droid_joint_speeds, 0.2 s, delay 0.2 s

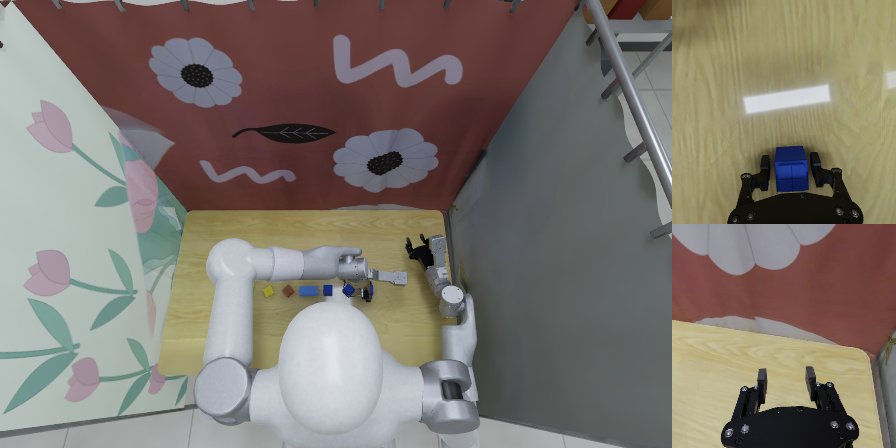R joints -20 19 9 -114 15 27 17, 465 -264 142, 90 24 -37, 26 -97 0, 42. L joints -80 3 115 -84 -73 47 -8, 325 -108 30, 0 -26 -96, -100 0 0, 44. Camera 13 -3 1288, 41 1 -91, 0 -100 -1

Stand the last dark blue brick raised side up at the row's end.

[0.00, 0.00, 0.00, 0.00, 0.00, 0.00, 0.00, 0.39, -0.20, 0.13, -0.14, -0.26, -0.13, 0.18, 0.01, 0.36]
